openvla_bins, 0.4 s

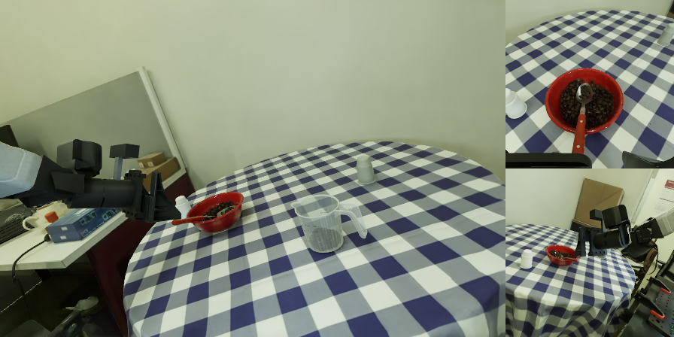R -195 105 604, 70 9 71, 71 1 -70, 74. Camera 334, -29 -91 -30

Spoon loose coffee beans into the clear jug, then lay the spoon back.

128 128 128 128 128 128 255
